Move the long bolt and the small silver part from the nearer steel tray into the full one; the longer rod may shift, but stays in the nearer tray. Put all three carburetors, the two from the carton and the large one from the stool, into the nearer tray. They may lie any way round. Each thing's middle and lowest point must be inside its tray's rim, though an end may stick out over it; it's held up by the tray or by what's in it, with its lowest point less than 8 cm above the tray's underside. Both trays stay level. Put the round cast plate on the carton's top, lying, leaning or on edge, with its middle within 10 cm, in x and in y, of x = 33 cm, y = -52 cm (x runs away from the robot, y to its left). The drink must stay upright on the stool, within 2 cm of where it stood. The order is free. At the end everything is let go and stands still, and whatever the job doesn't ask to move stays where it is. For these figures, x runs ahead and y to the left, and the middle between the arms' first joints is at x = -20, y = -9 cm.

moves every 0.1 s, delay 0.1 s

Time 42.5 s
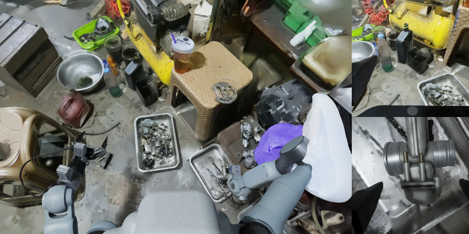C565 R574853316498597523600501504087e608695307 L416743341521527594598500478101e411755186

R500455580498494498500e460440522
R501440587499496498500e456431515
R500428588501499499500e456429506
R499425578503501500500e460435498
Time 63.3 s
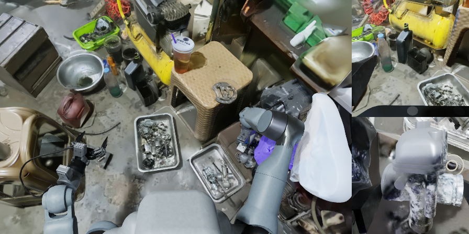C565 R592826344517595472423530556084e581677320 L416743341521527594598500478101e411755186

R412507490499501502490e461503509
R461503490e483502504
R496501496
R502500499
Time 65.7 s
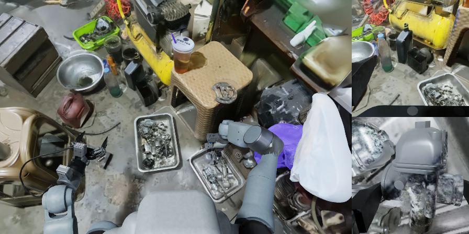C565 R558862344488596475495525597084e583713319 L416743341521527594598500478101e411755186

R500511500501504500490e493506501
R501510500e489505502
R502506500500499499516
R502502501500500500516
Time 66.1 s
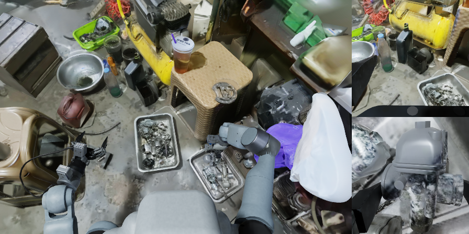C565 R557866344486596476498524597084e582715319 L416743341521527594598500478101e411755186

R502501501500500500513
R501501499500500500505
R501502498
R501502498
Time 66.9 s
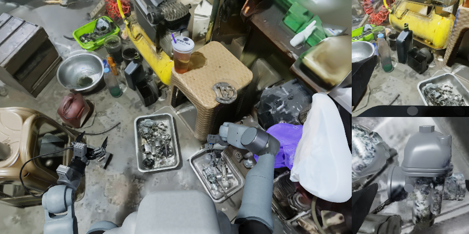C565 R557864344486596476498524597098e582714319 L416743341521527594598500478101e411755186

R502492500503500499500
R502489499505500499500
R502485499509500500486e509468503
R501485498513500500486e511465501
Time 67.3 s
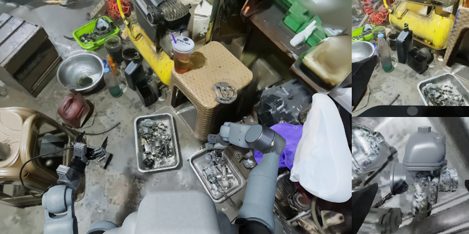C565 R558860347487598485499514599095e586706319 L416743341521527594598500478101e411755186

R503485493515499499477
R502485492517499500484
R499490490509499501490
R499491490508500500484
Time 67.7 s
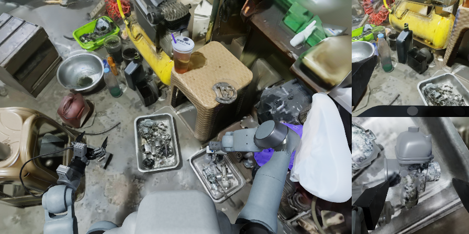C565 R559854345488599505498494600072e591696318 L416743341521527594598500478101e411755186

R501488500516500499487
R500491493509500500491
R499492490508499501484
R501487500516499500486
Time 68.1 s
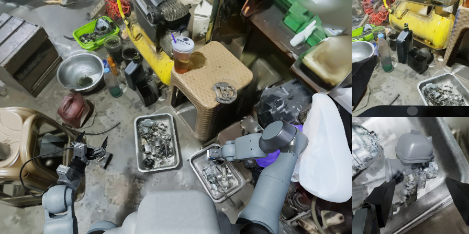C565 R559850348488596525497475597056e596693316 L416743341521527594598500478101e411755186

R502493493510500500490
R499495490507500500487
R501491498512500500489e504503498
R500495492506500500493
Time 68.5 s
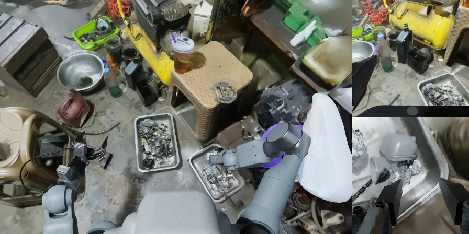C565 R559845349489590543497457590039e599692314 L416743341521527594598500478101e411755186

R502501490
R501501497
hold
hold
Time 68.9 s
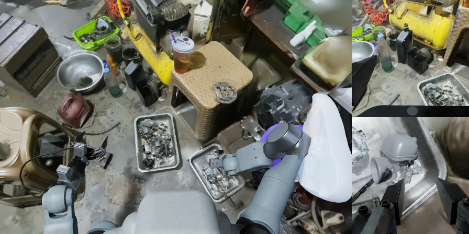C565 R559846347489590542497457590037e601692313 L416743341521527594598500478101e411755186

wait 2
R501495505503500500500e504499498
R503478524511499501500e515495491
R504453547522498503500e530490481
R505427563531497504500e540487472
R505404565536497505500e545486464
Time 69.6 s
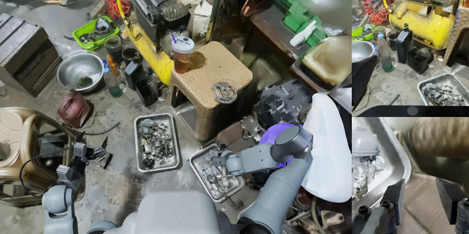C565 R562828364486574566494433574037e609690306 L416743341521527594598500478101e411755186

R505385560540498506500e546488459
R505376547540498506500e542491457
R505382530536499506500e535494459
R506402515530499505500e526497466
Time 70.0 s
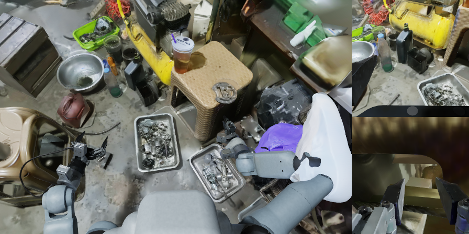C565 R564779384480525595496403525037e624686291 L416743341521527594598500478101e411755186

R503438505518499503500e515499479
R502476501506501501500e506499491
R500493500
hold
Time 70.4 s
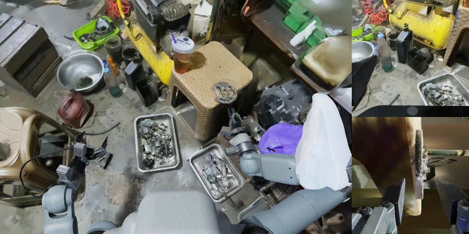C565 R565764386480509597498400509037e629685284 L416743341521527594598500478101e411755186

hold
hold
R499501505
R498502510
R497501514
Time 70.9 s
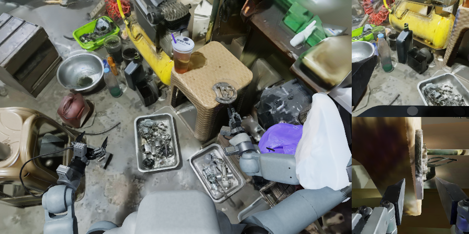C565 R565764387480509597498400509037e629686285 L416743341521527594598500478101e411755186

R498501514
R498501509
R498501508
R498502509e491497511
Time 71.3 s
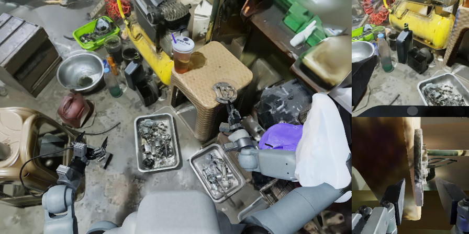C565 R564764391480509598498400509037e627686288 L416743341521527594598500478101e411755186

R498501508e492496510
R499499504501499499463
R501499502501500500463
R501499501501500500475
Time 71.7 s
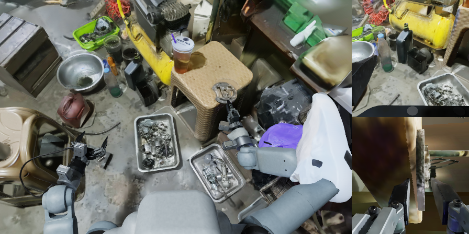C565 R564765393479509597498400508010e625685290 L416743341521527594598500478101e411755186

R500500501500500500491
R500501501500500500491
R500501501500500500491
R500495501
R500489500
R500485499
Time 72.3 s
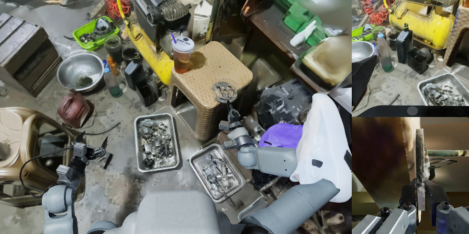C565 R564763393480509598499400508010e626684289 L416743341521527594598500478101e411755186

R500485499
R500483499
R500482499e502485494
R500488499e499489498
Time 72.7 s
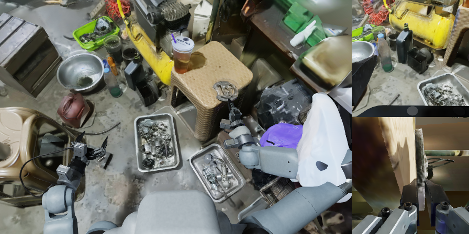C565 R565758392480509598499400509009e627681286 L416743341521527594598500478101e411755186

R498494500
R498498500
R498498500
R498498500
R498498501
hold
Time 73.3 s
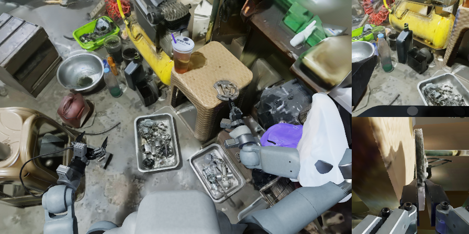C565 R564756392480509598498400509009e627679286 L416743341521527594598500478101e411755186

hold
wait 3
R518500493501505500492e507502491
R556503474501516501492e520510471
R582510453500525501492e529516455
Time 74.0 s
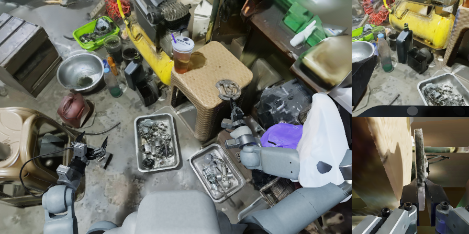C565 R574755388490506599499400506009e629681282 L416743341521527594598500478101e411755186

R564511455499520500492e523515461
R523507476499508500492e510507482
R503502493
hold
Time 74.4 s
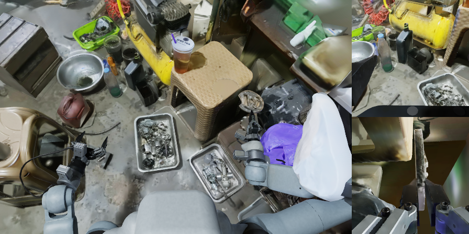C565 R590758376508507599500400507009e635684271 L416743341521527594598500478101e411755186

hold
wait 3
R503512500497501500492e498502504
R508543499490504501492e493508516
R512580494482507502492e486517531
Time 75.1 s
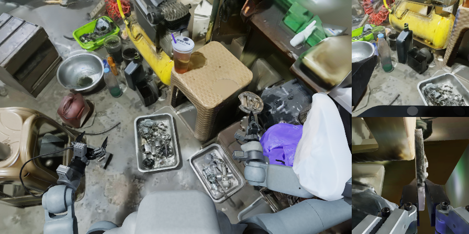C565 R591765376511513599502401513009e634687275 L416743341521527594598500478101e411755186

R512603485477509502492e480527537
R508608475476510502492e478535536
R502594470479509503492e480536528
R498562476487506502492e486526517
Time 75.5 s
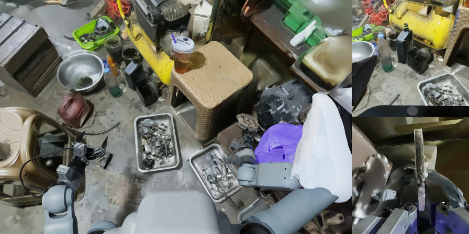C565 R594806366522545586512411543009e628696286 L416743341521527594598500478101e411755186

R499525490495502500492e494513507
R500505500
R501500502
hold
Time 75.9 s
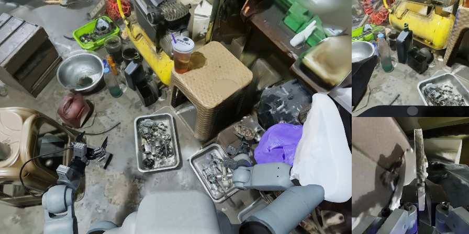C565 R594813363524549584513413547009e625701290 L416743341521527594598500478101e411755186

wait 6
R498504499497505501492
R497508497493509503492
R492508498494508503492e485495518
R493508499495506502492e481493522
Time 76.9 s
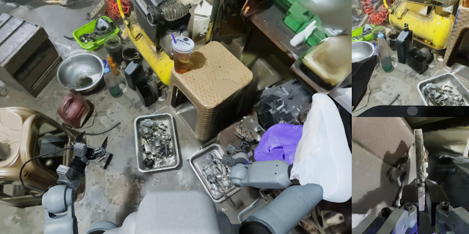C565 R594816362531556577521417552009e623701292 L416743341521527594598500478101e411755186

R495508503498502501492
R502509504
R503506501499500500514e486494514
R501501501499500500507e483488517
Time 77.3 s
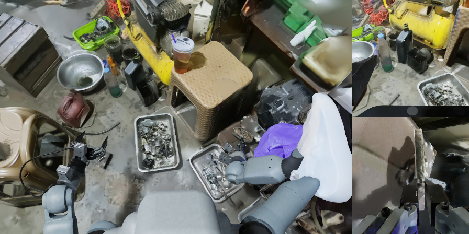C565 R593820362532558575523419553010e619700298 L416743341521527594598500478101e411755186

R501496504500499499516
R502497502500500499511
R501503498500500500509e485495513
R499508496e479498517
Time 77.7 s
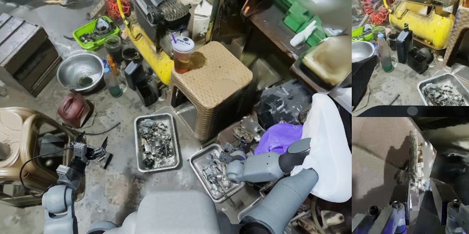C565 R593819363532558575524418553026e614697302 L416743341521527594598500478101e411755186

R499510496
R500512494
R500515493e484509511
R499515494e481509513
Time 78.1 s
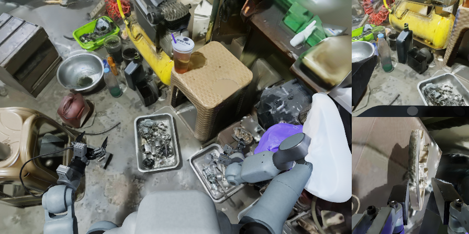C565 R592824361532558575523418553027e609699307 L416743341521527594598500478101e411755186

R499514496
R501515494
R500515494
R499514495e486511507
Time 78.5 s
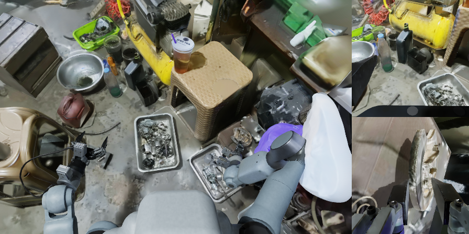C565 R592829360531558575522418553027e604702310 L416743341521527594598500478101e411755186

R498510492e486508508
R497505489
R499503491
R497503490
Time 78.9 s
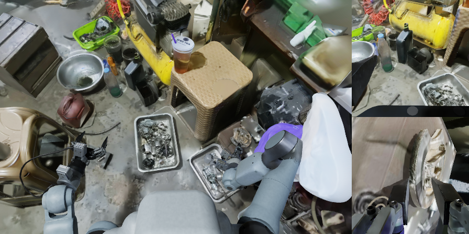C565 R591832357532557576522418553027e601705312 L416743341521527594598500478101e411755186

R496502489e491503505
R496503487e489502506
R496500490
R498498491
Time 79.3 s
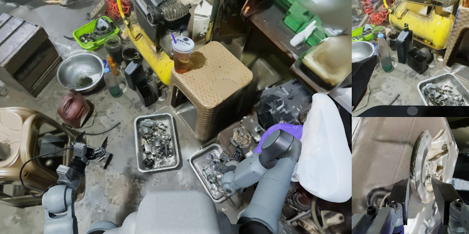C565 R589832354532557576522418553027e599706313 L416743341521527594598500478101e411755186

R497498492
R498498492
R498495492e492495505
R498491491e491492506
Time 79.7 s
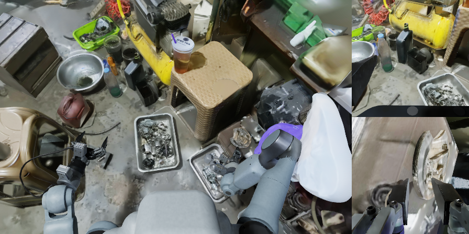C565 R588830351532557575523418553027e598705313 L416743341521527594598500478101e411755186

R497488492
R498488490
R499493493
R501498496
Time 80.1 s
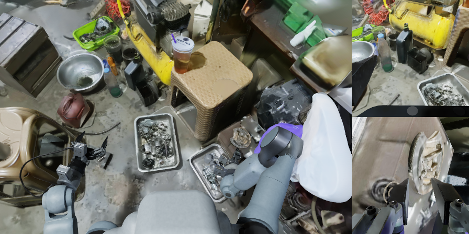C565 R586826349531557576522418553027e597702315 L416743341521527594598500478101e411755186

R502500498
R502500498
hold
hold
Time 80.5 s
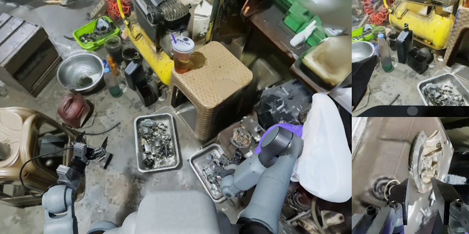C565 R587826349531558575522418553027e597701314 L416743341521527594598500478101e411755186

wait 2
R500495500500500500510
R500489500500500500510
R500486500500500500516
R500485500500500500511
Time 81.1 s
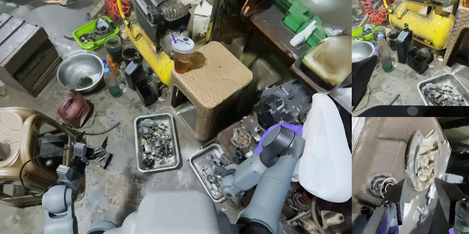C565 R587823349532558575522418553039e598698314 L416743341521527594598500478101e411755186

R500485500500500500516
R499486500500500500511
R499486500500500500516e499488501
R500486500500500500511
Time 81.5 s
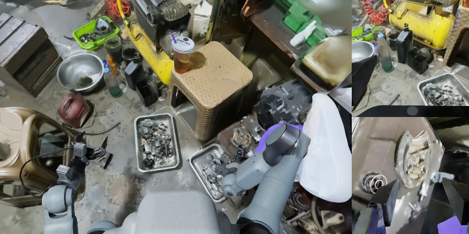C565 R587817348532558575522418553056e599693314 L416743341521527594598500478101e411755186

R499486501501500500516
R499486500500500500511
R499486500500500500516
R499485500500500500511
